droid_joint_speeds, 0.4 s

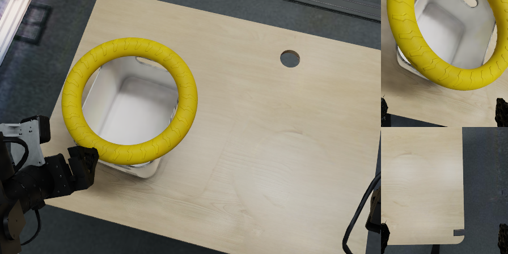R joints -14 78 100 -83 -6 -12, 281 -282 319, 49 -2 -87, -3 -100 0, 94. L joints 27 56 68 -69 25 -8, 231 266 264, 62 -15 -77, 30 -86 42, 94. Camera 119 22 963, 30 8 -95, 25 -97 0

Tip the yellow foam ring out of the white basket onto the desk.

[0.00, 0.00, 0.00, 0.00, 0.00, 0.00, 0.00, 0.21, -0.46, -0.61, 0.38, 0.28, -0.59, 0.00]
